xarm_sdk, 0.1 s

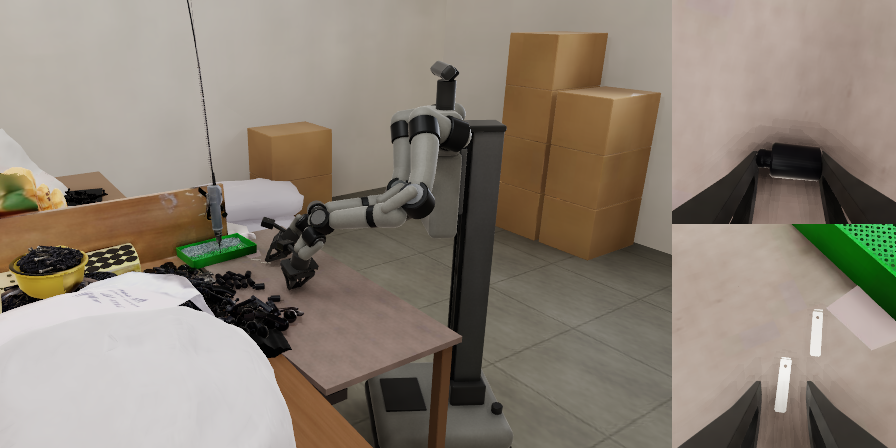R 606 -2 21, 70 -6 -71, -8 -100 1, 28. L 515 203 15, 19 -33 -92, -85 -53 1, 38. Base. Camera 472 1869 822, -5 -94 -34, -100 5 0
right.set_servo_cartesian([606.4, -2.2, 21.4, 179.5, -44.9, -4.4])
right.set_gripper_position(262)
left.set_servo_cartesian([515.3, 202.5, 15.3, 179.5, -22.3, -58.1])
left.set_gripper_position(354)
base.move(0.0, 0.0, 0.0)

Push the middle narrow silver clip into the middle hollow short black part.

right.set_gripper_position(270)
left.set_servo_cartesian([518.0, 202.9, 16.1, 179.9, -22.6, -66.0])
left.set_gripper_position(273)
